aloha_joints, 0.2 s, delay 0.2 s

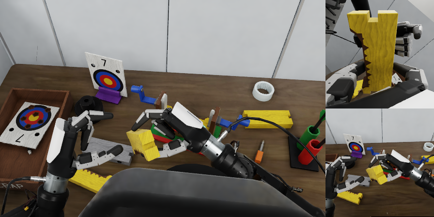R joints -34 -23 49 -17 5 0 -3, 344 80 251, -35 92 -16, 70 38 60, 43, tips -5 108 185, -5 171 180, -14 122 115, -33 124 111, -52 128 109. L joints -3 46 -46 -30 7 -12 55, 330 139 296, 22 -97 13, 55 23 80, 60, tips 10 101 185, 8 180 179, 17 123 114, 36 124 110, 55 128 108. Camera -3 21 815, 61 2 -79, 4 -100 0
[-0.052, 0.801, -0.809, -0.516, 0.120, -0.207, 0.966, 0.58, 0.010, 0.101, 0.185, 0.008, 0.180, 0.179, 0.017, 0.123, 0.114, 0.036, 0.124, 0.110, 0.055, 0.128, 0.108, -0.588, -0.396, 0.851, -0.294, 0.094, -0.005, -0.059, 0.41, -0.005, 0.108, 0.185, -0.005, 0.171, 0.180, -0.014, 0.122, 0.115, -0.033, 0.124, 0.111, -0.052, 0.128, 0.109]

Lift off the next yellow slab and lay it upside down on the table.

[-0.027, 0.695, -0.664, -0.252, 0.142, -0.217, 0.983, 0.64, 0.010, 0.101, 0.184, 0.008, 0.179, 0.179, 0.017, 0.123, 0.114, 0.036, 0.124, 0.110, 0.055, 0.128, 0.108, -0.685, -0.521, 0.952, -0.479, -0.115, 0.217, 0.052, 0.24, -0.005, 0.108, 0.185, -0.005, 0.171, 0.180, -0.014, 0.122, 0.115, -0.033, 0.124, 0.111, -0.052, 0.128, 0.109]
